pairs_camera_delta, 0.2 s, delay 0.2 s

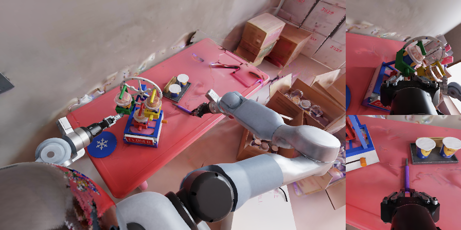R 106 -11 1053, -52 15 84, 55 -70 46, 15. L -225 -1 798, 51 -41 76, 70 -31 -64, 16. Camera 883, 0 -55 -83

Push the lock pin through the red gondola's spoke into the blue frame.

R: position x=+1 y=-11 z=-18 rotation rx=-0.1 ry=-0.1 rz=+0.1 grip=-15 | L: position x=+0 y=+0 z=+0 rotation rx=+0.0 ry=+0.1 rz=+0.0 grip=-16
